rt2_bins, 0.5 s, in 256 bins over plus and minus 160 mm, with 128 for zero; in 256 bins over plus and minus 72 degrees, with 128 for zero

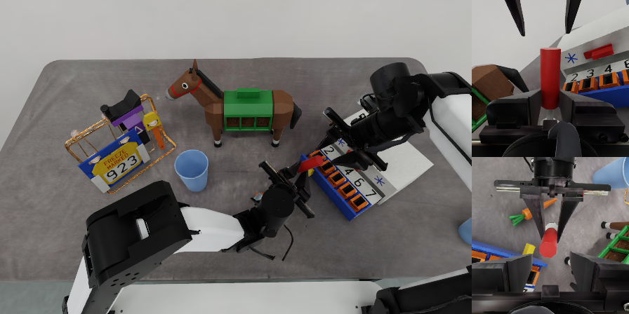R 309 -194 187, 13 46 -88, 52 72 46, 45. L 316 -154 115, 82 -55 -17, -55 -67 -50, 22. Camera -5 8 695, 52 -1 -85, -1 -100 0

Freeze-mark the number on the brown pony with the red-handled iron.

0 128 128 128 128 128 128 124 128 128 128 127 128 128 255
